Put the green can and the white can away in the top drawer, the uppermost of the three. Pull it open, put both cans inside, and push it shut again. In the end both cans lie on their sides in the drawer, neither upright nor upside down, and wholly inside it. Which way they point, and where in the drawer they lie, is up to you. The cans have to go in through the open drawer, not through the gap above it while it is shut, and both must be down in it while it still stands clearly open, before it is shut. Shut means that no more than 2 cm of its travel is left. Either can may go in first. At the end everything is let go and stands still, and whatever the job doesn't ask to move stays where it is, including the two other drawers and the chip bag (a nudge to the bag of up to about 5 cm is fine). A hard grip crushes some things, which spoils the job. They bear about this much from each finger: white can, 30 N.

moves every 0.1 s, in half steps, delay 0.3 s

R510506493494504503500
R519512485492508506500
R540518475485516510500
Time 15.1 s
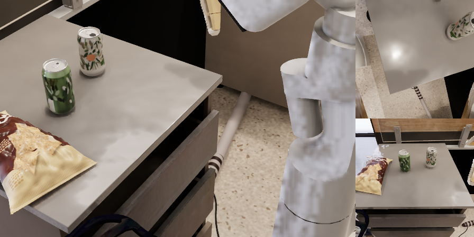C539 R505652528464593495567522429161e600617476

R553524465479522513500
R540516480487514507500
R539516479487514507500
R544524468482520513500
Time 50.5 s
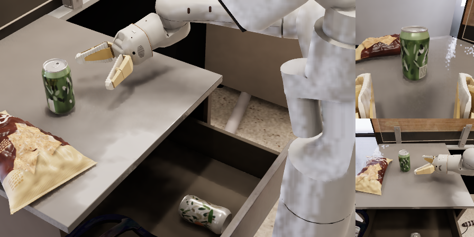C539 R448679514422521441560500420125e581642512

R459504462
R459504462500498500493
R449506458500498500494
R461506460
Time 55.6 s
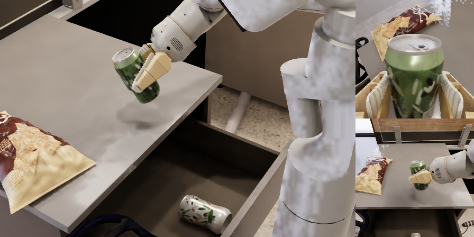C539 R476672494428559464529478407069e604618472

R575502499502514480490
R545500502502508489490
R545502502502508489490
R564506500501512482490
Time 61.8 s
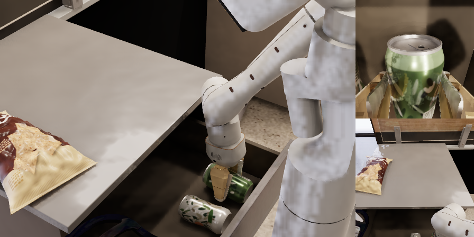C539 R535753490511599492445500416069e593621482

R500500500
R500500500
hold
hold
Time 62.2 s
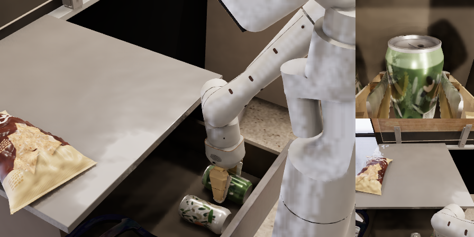C539 R534755490510599493445499416069e592621483

hold
R499500501501500501529
R500500500501500501529
R500500500500500500518
hold
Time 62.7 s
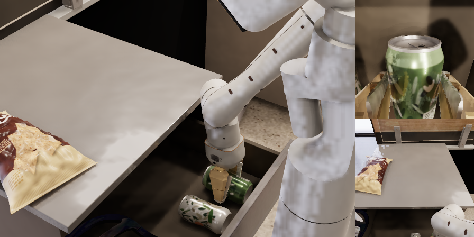C539 R534755490511599493445500416074e592621483

hold
hold
hold
R501480499
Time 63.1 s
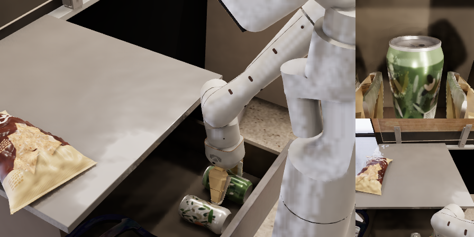C539 R534755490510599493445500416096e592621482

R501460499
R497426503
R497402503
R508390494499502510500
R521390484495502514500
R543400472491506521500
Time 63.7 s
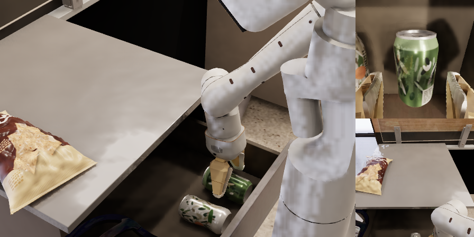C539 R535744489512599492446499416096e598619475

R554412457488506530500
R560436460492506526500
R556458464492506520500
R553466465491504519500
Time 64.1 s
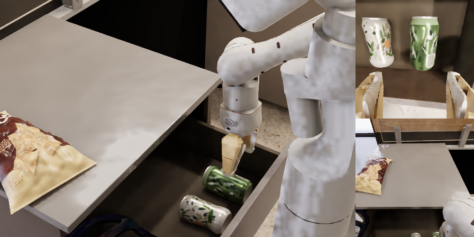C539 R540723483499599483447486416096e612616454

R536478479496504513500
R539492476496504510500
R550500462492500514500
R560502460493502516500
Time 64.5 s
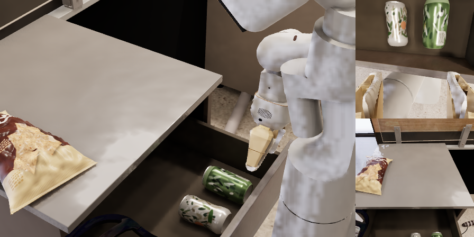C539 R550714475484596476449471419096e621616429

R542502473496504510500
R531524482496502510500
R531548479492500514500
R536558479491502516500
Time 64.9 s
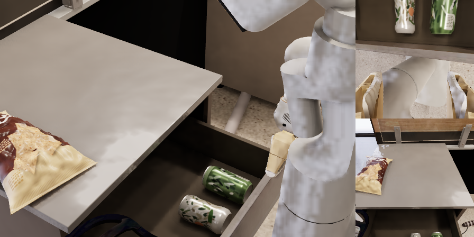C539 R559714467474592471452462421096e624618416

R504554498493500516500
R474552519495500514500
R468542519496498510500
R460524522497498509500
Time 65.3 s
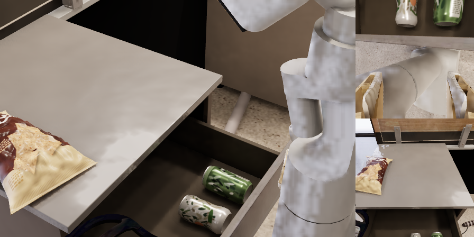C539 R564723464464587468457454422096e624618415

R446508528500498511500
R437502534502498513500
R428498539503498514500
R430498536503498514500
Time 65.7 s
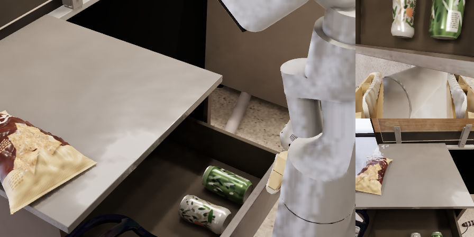C539 R557729469457584466461449423096e622616428

R435500534502498513500
R435500534503498511500
R432500537505498513500
R436498536503498514500
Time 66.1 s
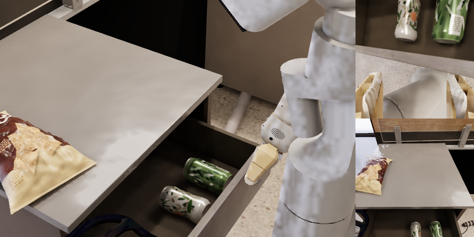C539 R544730476450580468466448422096e619616440

R435498537503498514500
R436502539506498514500
R439502536506500511500
R446500531506500511500
